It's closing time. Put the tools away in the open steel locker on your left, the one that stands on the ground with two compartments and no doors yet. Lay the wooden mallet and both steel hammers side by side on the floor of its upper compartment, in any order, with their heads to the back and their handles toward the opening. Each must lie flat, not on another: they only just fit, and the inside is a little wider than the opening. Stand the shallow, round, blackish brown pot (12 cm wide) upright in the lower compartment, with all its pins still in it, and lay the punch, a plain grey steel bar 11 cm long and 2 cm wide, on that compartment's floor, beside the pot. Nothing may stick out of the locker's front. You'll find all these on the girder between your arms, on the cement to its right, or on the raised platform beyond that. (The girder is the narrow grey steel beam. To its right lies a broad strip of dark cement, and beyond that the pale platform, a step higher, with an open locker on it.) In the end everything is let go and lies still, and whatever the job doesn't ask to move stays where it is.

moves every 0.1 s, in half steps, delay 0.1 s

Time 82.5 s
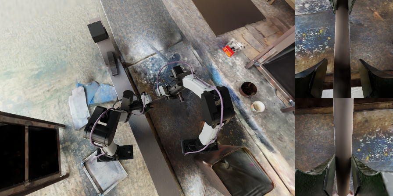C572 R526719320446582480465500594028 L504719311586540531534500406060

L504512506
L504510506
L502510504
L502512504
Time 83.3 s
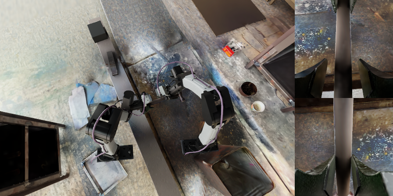C572 R527720320447582480465500594028 L504721312586539532535499406060

hold
hold
hold
hold
L500500498500500500460
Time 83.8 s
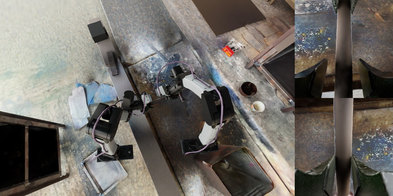C572 R527720320447582480465500594028 L504721312586539532536499407060

L500500498500500500460
L498500500500500500460
R500498496 L496500500500500500473
R500498496 L498500500500500500473
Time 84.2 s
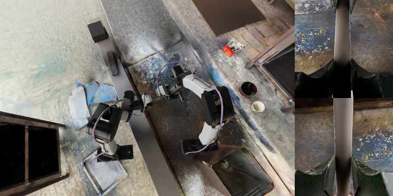C572 R527720320446582481465500594028 L505721312586539532535498406029

R500498496 L498500500500500500473
R500498496
R500498496
R500498496
hold
R500498496
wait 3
R500500496498500500522
R500498496498500500522
R500498496498500500520
R510506509504500492500 L506484504508504496490
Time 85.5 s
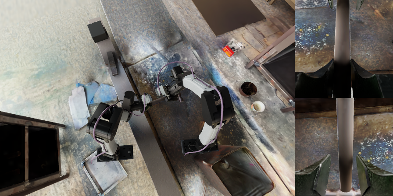C572 R525719318443579478465502594048 L503725311584543532538495407029

R513508515509500488500 L513466513515508491490
R513508515509500488500 L515460515517508489490
R513508515509500488500 L515462515517508489490
R513508515509500490500 L515462515517508491490
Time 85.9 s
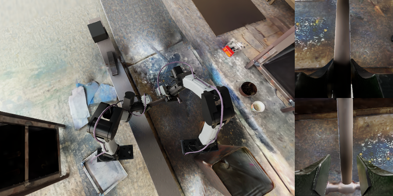C572 R525719318443579477465502594048 L503726310583545531538493408029

R509506513508500492500 L513466513517506491490
R513480515506500494500 L509472513512504495490
R519454517 L505478510510502497490
R533430522502508500500 L502490508
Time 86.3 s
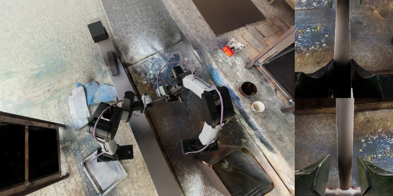C572 R527719319447582479465502594048 L504723311586541531536496407029

R545414522500516500500 L498500508504496502490
R549428515496518500500 L494506506500494504490
R557440511492526500500 L482522507498486508490
R561448511488532497500 L470536508493478512490
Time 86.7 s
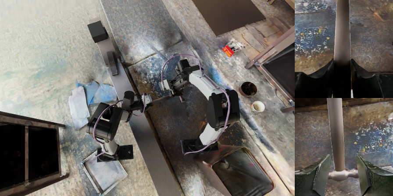C572 R532708325445582486472498596048 L504722311587539531535498406029

R556456509486532497500 L468540508493476514490
R561458515486540497500 L441546509489464515490
R567462516486546499500 L417548508485452517490
R579472518484554499500 L395540508483442517490
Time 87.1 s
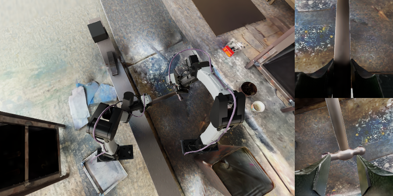C572 R541703329444583492488501599048 L501723312583541537541500409029

R583478522486556499500 L387524512487438515490
R579486522486556497500 L389500516493438512490
R575490522486556499500 L391486516495440510490
R553492519492542500500 L419492514496452508490
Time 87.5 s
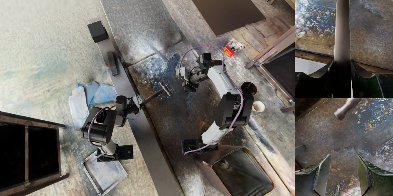C572 R555701332444583502516508598048 L487725313570547554561499421029

R555494523494542500500 L419494508494452508490
R559498529496544498500 L412502499488450507490
R549498527498536500500 L424510490486458505490
R558502531498542498500 L410508495488452505490
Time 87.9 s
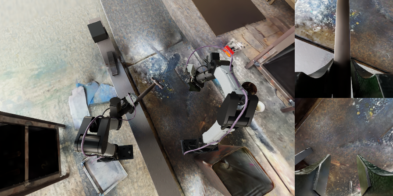C572 R563701333446584509536513593048 L477720315559546566574501433029

R562504533496546498500 L406506495488448505490
R550504531498538500500 L420510490486454505490
R560508531498542500500 L412504491488450505490
R564512531496546500500 L406502491490448505490
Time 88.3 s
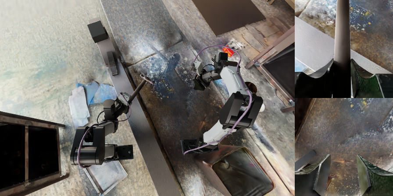C572 R572702336450585517553515584048 L467717315548546575584502446029

R555512529498538500500 L419508488488454503490
R561516529496542498500 L408506489488448505490
R564520531496544498500 L404502489488446503490
R555520529496538500500 L419506488488452503490
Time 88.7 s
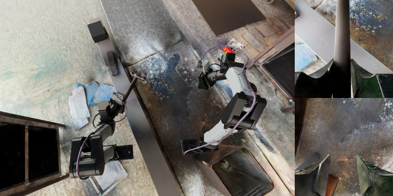C572 R580702337454586524568516572048 L457713315535546582591502460029

R565524529496542500500 L409502487490446503490
R569526530496546500500 L405500485490444503490
R557524529496538500500 L417504484488450503490
R563524529496542500500 L405498481490446503490
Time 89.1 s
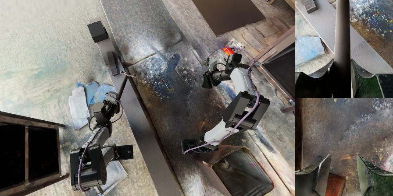C572 R588703339460587530581517557048 L447710314521546586597502476029

R567524530496546500500 L401494481492442504490
R559522527498538500500 L411496483492448504490
R567526526498544498500 L403486481494444506490
R571526528498546498500 L399480477496442504490
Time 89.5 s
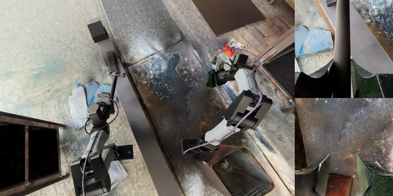C572 R596705340467588535590518540048 L438708311505547588600502493029

R561524525498540498500 L411480481496448504490
R569528526498544498500 L403470479498442506490
R573528526498546498500 L399464475500440506490
R563524525500540498500 L409464479500444506490
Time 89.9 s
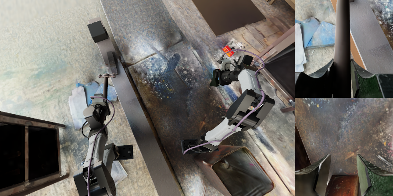C572 R604707341475589538596518522048 L429706307491549587600502509029

R571526524500544498500 L397454475503440510490
R573526522500548498500 L395448470503436510490
R565526523502540498500 L405452473503444510490
R571528522502544496500 L400446465505438510490
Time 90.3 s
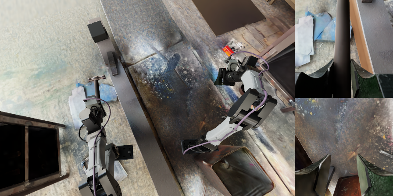C572 R612709342483590541598518502048 L421703303476549584596502527029

R575528522502548496500 L398442457505436510490
R565524521502540496500 L410448461505442510490
R573528520502544496500 L406442453505438512490
R579528520502548496500 L405438445505434512490
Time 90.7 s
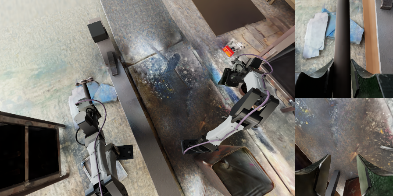C572 R619711342492590542597517483048 L413700298460547579590503544029

R569526520502540496500 L415444449505442510490
R575528518502544496500 L411440439507436512490
R577528516502548494500 L410436431507432514490
R567526518504542494500 L421442440505440512490
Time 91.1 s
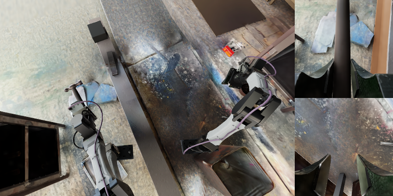C572 R627713342500591542592516465048 L406696291447546571581504558029

R573528514504546494500 L420436430507436514490
R579530514504550494500 L418434422507432514490
R569528514504542494500 L428438430507438514490
R577530512504546494500 L424436420507434516490
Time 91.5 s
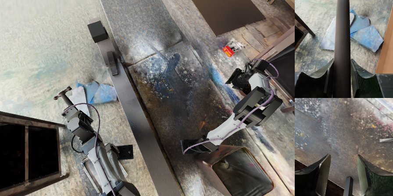C572 R634715342509591541584515447048 L400693284434544561569504572029

R582530510504550494500 L425434412509432517490
R571526512504542494500 L432438422507438516490
R576530508504546492500 L430434414507434518490
R580532504504550492500 L429432408509430521490
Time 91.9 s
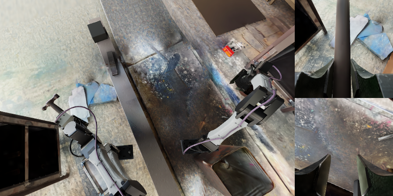C572 R642717342518591538572514432048 L394690275423542549555504583029

R570528508504542492500 L438436421509440519490
R578530504504546492500 L436438415509438521490
R582532502504552492500 L440442419509440521490
R592536501507558490500 L444444427509446521490
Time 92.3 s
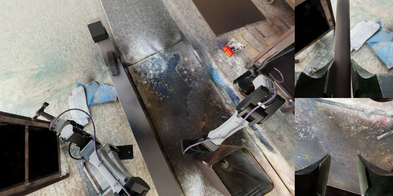C572 R649719341526591534558514419048 L389689268416540536541503591029

R596540495507564490500 L447446433509448521490
R595542491507566490500 L449448441509454522490
R597542491507566488500 L451450445509456524490
R595542491507566488500 L451454447509456524490
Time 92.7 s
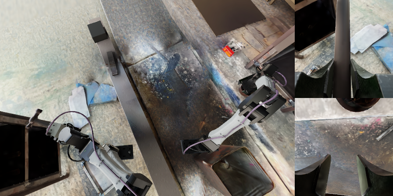C572 R659723339535590526534513407048 L386688262412539528531503595029

R593542489507564488500 L453464447507458522490
R575536490505550490500 L458472452505460518490
R565536487505544490500 L461480450503462516490
R557536489503540490500 L464484452503462514490
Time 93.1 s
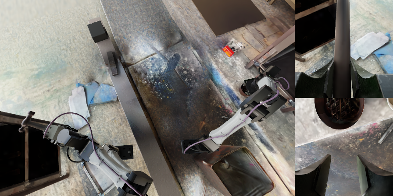C572 R669727338543588518510515402048 L383685261409534524526502596029

R555540489503538490500 L464484452503464514490
R551538489502534492500 L466482454503464514490
R547538486500530492500 L466478456503466514490
R545534488500526492500 L466478458503466514490
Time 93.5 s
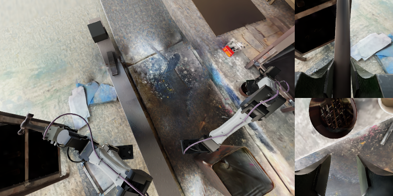C572 R673729337547587512496516401048 L382687259408533522524501597029

R541534488500524494500 L468478458503466514490
R537536486500522494500 L468480458503468514490
R537538484500522494500 L470482456503466514490
R533538484498520494500 L470482458503468514490
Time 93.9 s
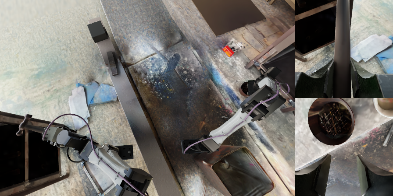C572 R676730337549587509489517402048 L381687258408532520522501598029

R531534488498516494500 L472480462503470514490
R528528491498512494500 L474478463503470514490
R526524493498510494500 L474476463503470512490
R526524493498508494500 L476476463503470512490
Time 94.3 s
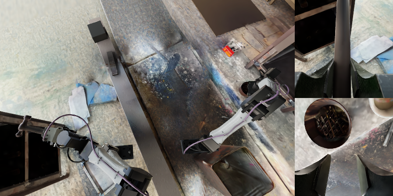C572 R676732336549587507485517403048 L380687258407531520521501598029

R522526491498508496500 L476476463503470512490
R519526491498506498500 L478476463501472512490
R514514495 L480476465501474512490
R512500503 L486478467499476510490
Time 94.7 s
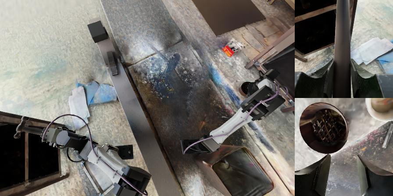C572 R678735334550587504482515403048 L379687257406530517518500598029

R508492506 L489484473500480508490
R504494508 L493490480498484504490
R500498504 L497492486498490504490
L498496492
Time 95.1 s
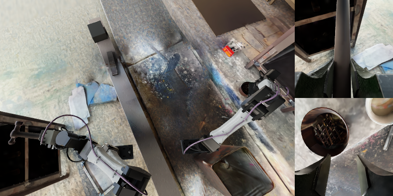C572 R680735335551586505481517403048 L377685254404527509509500600029

L500496498
R496500500 L500496502
R496502500 L500498504
R496502500 L502498504
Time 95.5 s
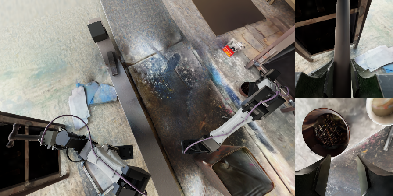C572 R680735335552586505481517403048 L377685252404526506506501600029

R496502500 L502498504
R496502500 L502500504
R496502500
R496502498
R496502498
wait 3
R496502498
R506520498500500500488 L492500502500500498490
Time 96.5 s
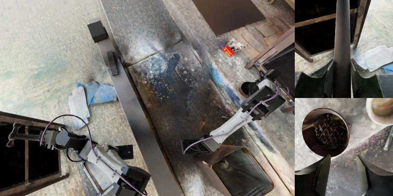C572 R680735335552586505481517403048 L377685253404526506507501600029

R516538497500500500488 L482500501
R522552497500500502492 L466500500500496496490
R528558497 L450498499500494496490
R530542500 L432490498502490498490
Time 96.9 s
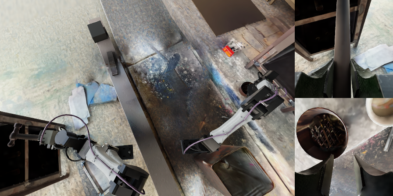C572 R681740334550586503480515403037 L375687253404529506506502600029

R530524506 L416476500506488504490
R527512511506496496500 L404466501508488508490
R525512513506496496500 L396464502507488510490
R522518509504496496500 L394470504507488510490
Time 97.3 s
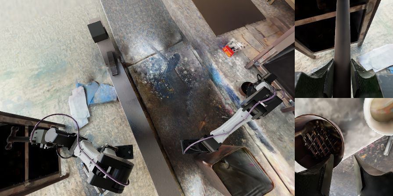C572 R683745333550587502479515403037 L365690252406534499500504600029

R520524507 L396476504508488508490
R518526507 L398486503508488506490
R520524507 L400490501506488506490
R522520507 L400496499506488506490
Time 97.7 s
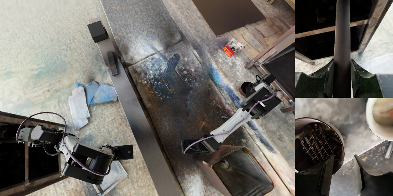C572 R684749333550586502480514403037 L351690253406534495496503600029

R522518507504496498500 L400500499506488506490
R520510507504496498500 L400502497506486506490
R514506507 L400504495506486506490
R512502509 L402506493506486506490
